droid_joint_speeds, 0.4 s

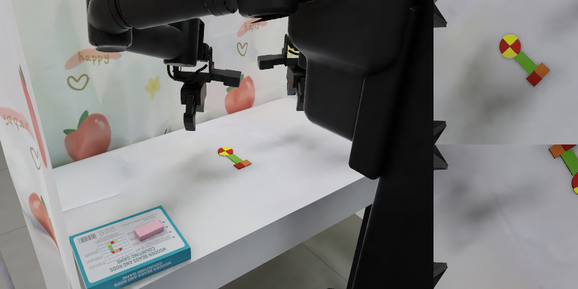R joints -19 -40 55 -115 55 88 92, 334 -233 112, 0 1 -100, 86 -51 0, 106. L joints -74 33 -108 -100 -9 25 -63, 403 93 120, 0 -1 -100, -70 72 -1, 106. Camera -466 644 674, 69 -50 -52, -59 -81 0

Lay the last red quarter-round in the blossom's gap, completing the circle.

done
